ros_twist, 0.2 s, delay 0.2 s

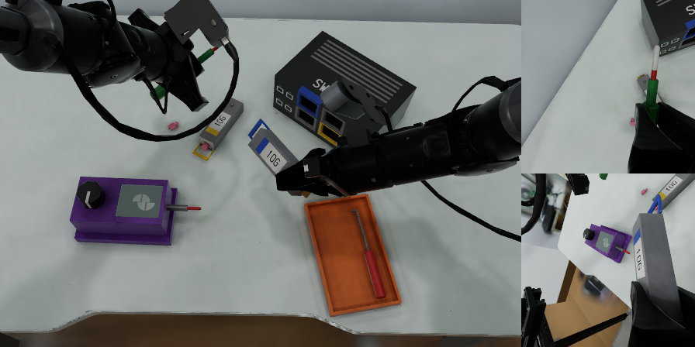R 284 -46 168, 12 80 -59, 33 -60 -73, 24. L 459 90 183, 56 -27 -78, -75 -57 -34, 15. Camera 1 0 707, 48 -1 -88, 0 -100 1

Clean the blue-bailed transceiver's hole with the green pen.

right_twist: {linear: {x: -0.021, y: 0.008, z: 0.003}, angular: {x: -0.01, y: 0.02, z: 0.05}}
right_gripper: {position: 0.000}
left_twist: {linear: {x: -0.018, y: 0.053, z: 0.031}, angular: {x: 0.12, y: -0.19, z: -0.32}}
left_gripper: {position: 0.000}
